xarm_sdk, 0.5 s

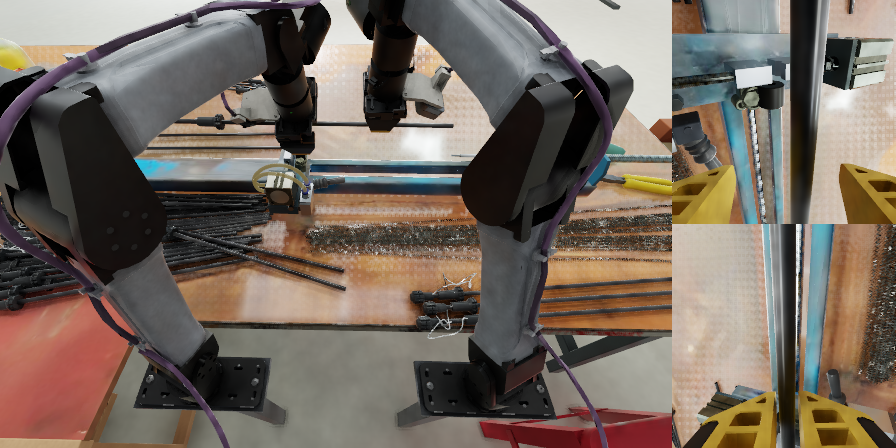R 400 -64 228, 30 0 -96, -96 0 -30, 8. L 403 81 212, 50 -1 -86, 86 0 50, 57. Camera -82 1 551, 60 2 -80, 2 -100 -1
right.set_servo_cartesian([399.7, -64.1, 228.3, -162.8, 0.1, -89.8])
right.set_gripper_position(72)
left.set_servo_cartesian([402.6, 81.0, 212.0, 149.7, 0.4, 89.6])
left.set_gripper_position(523)

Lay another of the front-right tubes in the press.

right.set_servo_cartesian([399.8, -62.6, 227.8, -163.0, 0.2, -89.7])
right.set_gripper_position(0)
left.set_servo_cartesian([401.4, 83.9, 213.8, 149.7, -0.2, 89.8])
left.set_gripper_position(525)
